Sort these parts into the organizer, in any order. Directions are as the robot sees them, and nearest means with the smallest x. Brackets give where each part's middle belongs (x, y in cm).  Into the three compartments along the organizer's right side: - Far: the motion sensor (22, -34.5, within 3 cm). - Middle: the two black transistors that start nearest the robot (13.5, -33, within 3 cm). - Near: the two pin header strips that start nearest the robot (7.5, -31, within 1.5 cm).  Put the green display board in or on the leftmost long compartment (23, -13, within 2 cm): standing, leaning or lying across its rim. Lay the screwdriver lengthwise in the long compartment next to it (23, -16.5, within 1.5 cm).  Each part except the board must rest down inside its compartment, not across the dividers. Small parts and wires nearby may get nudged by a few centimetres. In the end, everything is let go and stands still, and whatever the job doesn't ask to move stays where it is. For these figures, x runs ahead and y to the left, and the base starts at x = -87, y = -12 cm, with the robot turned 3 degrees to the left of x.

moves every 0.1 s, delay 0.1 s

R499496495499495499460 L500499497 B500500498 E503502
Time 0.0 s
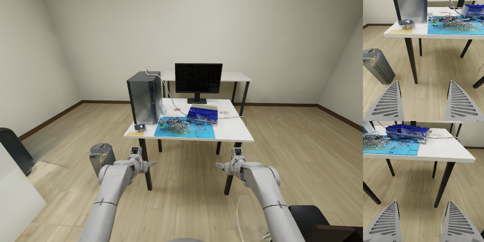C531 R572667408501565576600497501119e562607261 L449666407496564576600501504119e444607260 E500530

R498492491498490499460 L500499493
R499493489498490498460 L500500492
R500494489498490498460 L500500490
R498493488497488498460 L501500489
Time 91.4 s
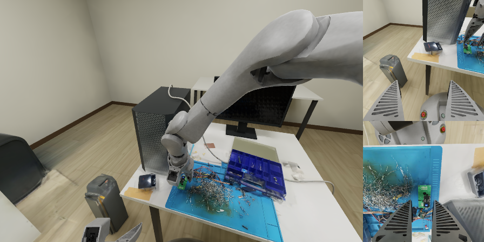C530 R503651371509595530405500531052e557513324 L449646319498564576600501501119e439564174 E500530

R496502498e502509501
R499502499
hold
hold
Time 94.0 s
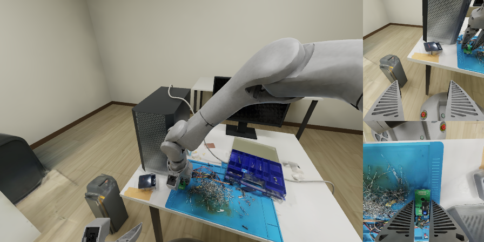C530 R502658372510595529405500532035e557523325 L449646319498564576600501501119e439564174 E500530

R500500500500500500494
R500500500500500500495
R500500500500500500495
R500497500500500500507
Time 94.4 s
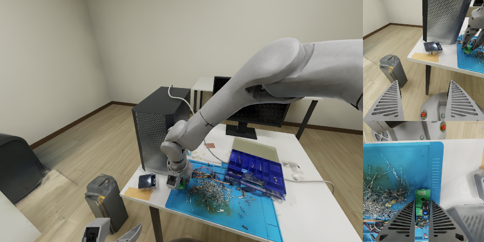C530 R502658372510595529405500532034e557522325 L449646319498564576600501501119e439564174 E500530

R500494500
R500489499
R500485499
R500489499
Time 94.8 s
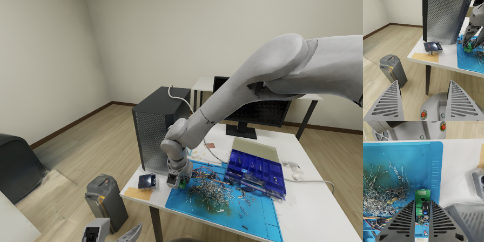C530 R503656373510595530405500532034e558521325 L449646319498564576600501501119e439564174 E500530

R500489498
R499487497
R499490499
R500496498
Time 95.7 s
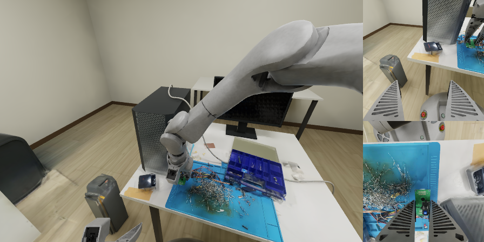C530 R502650373510595530405500532034e559517325 L449646319498564576600501501119e439564174 E500530

hold
hold
hold
R505497500500501499500
R510493501
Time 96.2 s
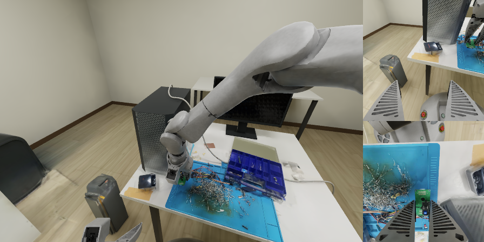C530 R503650372510595529405500532034e560517325 L449646319498564576600501501119e439564174 E500530

R511490504500503499500
R510491504500503499500
R510492504
R511491503500503500500
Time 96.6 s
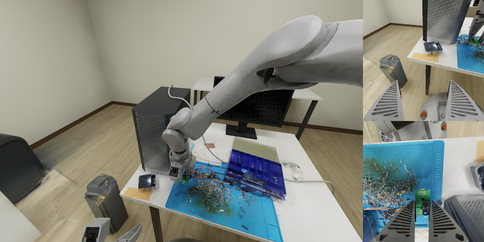C530 R507647373512595528406501534034e562515325 L449646319498564576600501501119e439564174 E500530

R513491503500503500500
R514490504500503499500
R515490504500503499500
R514491503500503499500
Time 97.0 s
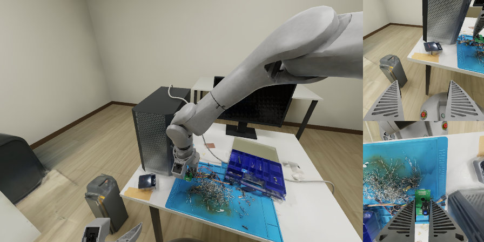C530 R512644374513595528407502538034e565512324 L449646319498564576600501501119e439564174 E500530

R511493502
R511493503500502500500
R514493503500503500500
R515493504500503499500
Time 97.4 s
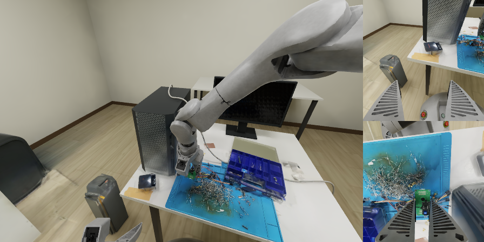C530 R516642374515595527408503540034e567510324 L449646319498564576600501501119e439564174 E500530

R514492504500503499500
R514492503500503499500
R515492503500503499500
R515492504500503499500
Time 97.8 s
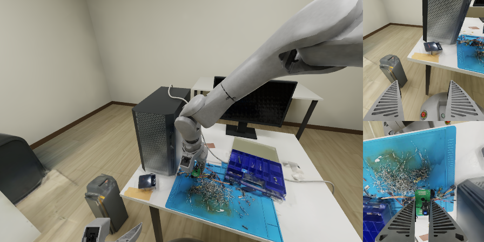C530 R521639376517595527410504543034e570508323 L449646319498564576600501501119e439564174 E500530

R514492504499503499500e511499499
R514494504499504499500e511501499
R513496506500504500500
R513496505500503500500
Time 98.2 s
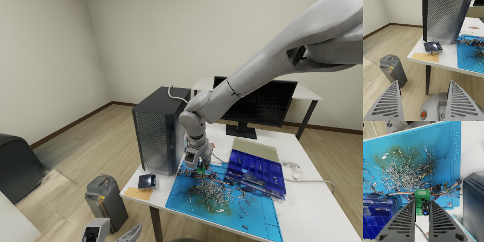C530 R527637377519595525412505547034e573507323 L449646319498564576600501501119e439564174 E500530

R515496506500504499500
R515495506500504499500
R515495506500504499500
R516495506500504499500
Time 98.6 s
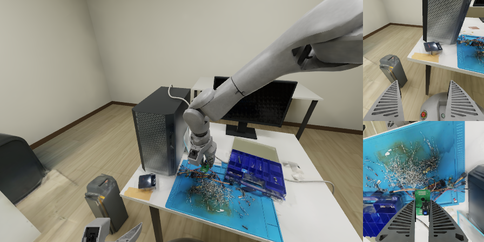C530 R532635379521595524414507551034e575507322 L449646319498564576600501501119e439564174 E500530

R514496506500504499500
R514497506500504499500
R514498506500503499500
R515499507500503499500
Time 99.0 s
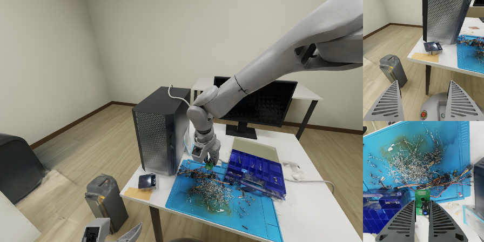C530 R538635381524594523416508554034e577506322 L449646319498564576600501501119e439564174 E500530

R515499508500504499500
R515499507500504500500
R515501506499503500500
R515500506499503499500
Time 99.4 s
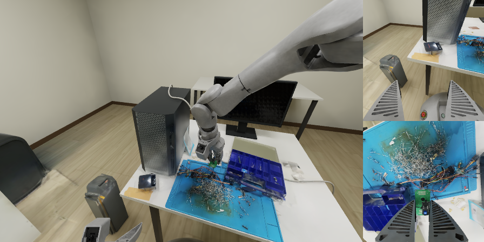C530 R543634384525594522419509558034e579507322 L449646319498564576600501501119e439564174 E500530

R514500506500503499500
R513501506500503499500
R514501507500503499500
R515500508500503499500
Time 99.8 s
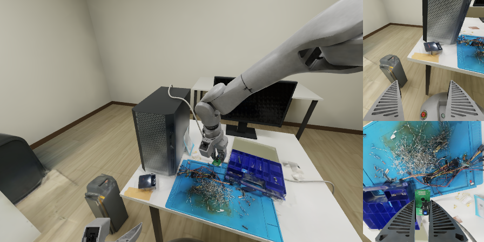C530 R548634386527594521421510561034e580508322 L449646319498564576600501501119e439564174 E500530

R515500508499503499500
R514500508499503499500
R514501508500503499500
R515501507500503499500
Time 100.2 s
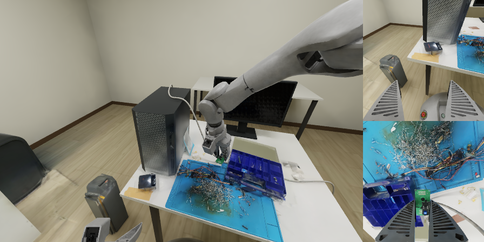C530 R553634389529594519423511563034e581509322 L449646319498564576600501501119e439564174 E500530

R515500507
R514500508500503500500
R514500508500503499500
R515500508500503499500
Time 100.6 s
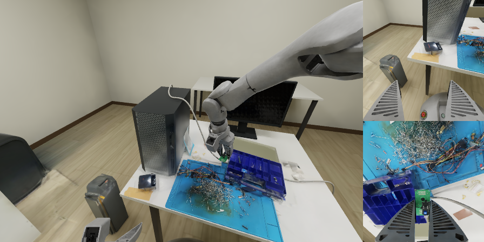C530 R558634393530594518426512566034e582511322 L449646319498564576600501501119e439564174 E500530

R514500508500503499500
R515500508500503499500
R515501508499503499500
R513501506
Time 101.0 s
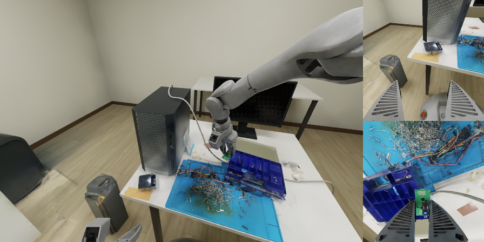C530 R564634396532593516429513569034e583513322 L449646319498564576600501501119e439564174 E500530

R512501506500502499500
R514500507500503499500
R515500509500503499500
R515501508500503499500
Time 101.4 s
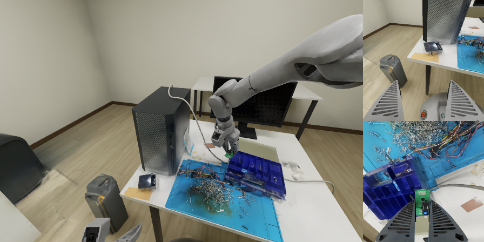C530 R568634399533593515431513571034e583516322 L449646319498564576600501501119e439564174 E500530

R513501506
R512504506499502499500
R513507507499503499500e493508502
R510508506e493507502
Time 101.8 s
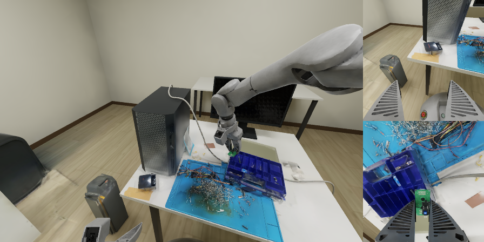C530 R574636401535593512434515574034e582519323 L449646319498564576600501501119e439564174 E500530

R502508505
R500512502
R500509500
R500506500
